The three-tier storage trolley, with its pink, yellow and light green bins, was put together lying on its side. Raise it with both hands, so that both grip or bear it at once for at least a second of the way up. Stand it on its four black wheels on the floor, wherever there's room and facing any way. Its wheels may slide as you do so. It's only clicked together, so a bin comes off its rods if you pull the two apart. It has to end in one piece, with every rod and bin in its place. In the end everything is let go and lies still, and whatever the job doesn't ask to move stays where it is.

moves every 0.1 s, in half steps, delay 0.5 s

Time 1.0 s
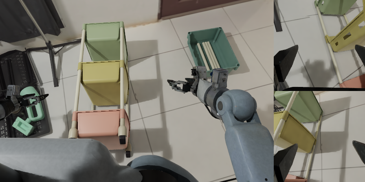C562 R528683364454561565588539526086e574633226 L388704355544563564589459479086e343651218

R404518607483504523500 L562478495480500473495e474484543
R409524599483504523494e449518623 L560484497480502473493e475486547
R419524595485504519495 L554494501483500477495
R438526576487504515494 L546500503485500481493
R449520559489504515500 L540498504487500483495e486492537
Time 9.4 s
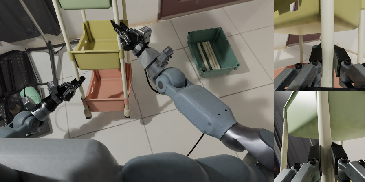C562 R472631390434471569564526572014e576634266 L436689367576488564559472425014e341658247

R506548392512500493490 L504552436509504518490
R508550397512502491490 L505552440509504518490
R507546415510502493490e486518419 L503546450507502516490
R508540431508500496490e464546398 L506540456507502514490e522508463
R514526461506504498490 L506524470506502508490e528514466
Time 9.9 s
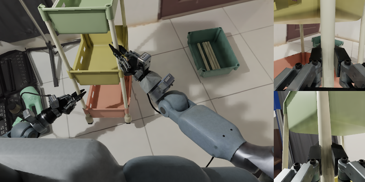C562 R471638363429467562563512577014e579631252 L436701352580495560559487421015e340657240

R515516481504506498490 L505510482
R512506497502504500533e482518471 L504500492502502500533
R508504504502502500533e487514483 L504498496502502500533
R510502507502504500526 L502498498502500498527
R513500511500504500508 L502498500500500498510
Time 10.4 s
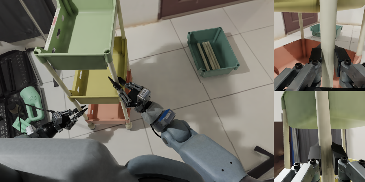C562 R471648341426466558562501579014e577635235 L436713341580502559559500420014e342657233

R513500511
R511500509
R508500508
R504500506
R502500504
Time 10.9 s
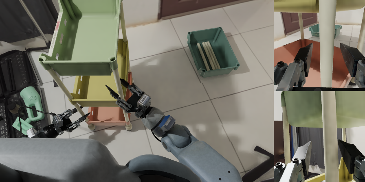C562 R471649339427465558562500578045e574637229 L437713340581501559559501419045e344658231

hold
hold
hold
R510504493500500500517 L490500493502500500517
R517508485500500500517 L479500485502500500517
